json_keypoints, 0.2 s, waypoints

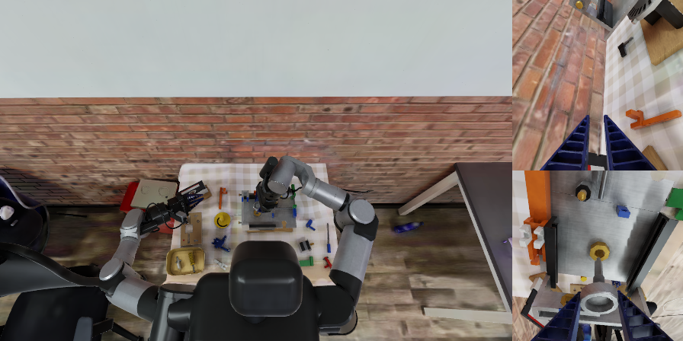R 378 -14 257, -4 23 -97, -97 -23 -1, 40. L 447 242 179, 44 -88 -18, -53 -9 -84, 18. Camera 25 -4 1296, 45 0 -89, -1 -100 0
{"right": {"points": [382.7, -42.0, 373.7, 406.9, -7.6, 257.4, 348.2, -21.2, 256.7]}, "left": {"points": [394.1, 347.8, 200.7, 437.0, 240.6, 163.1, 457.0, 244.1, 194.7]}}

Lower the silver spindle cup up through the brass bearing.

{"right": {"points": [381.4, -41.1, 367.9, 398.3, -7.9, 251.5, 353.5, -18.4, 251.1]}, "left": {"points": [394.1, 347.7, 200.6, 437.1, 240.5, 163.5, 456.7, 243.9, 194.4]}}
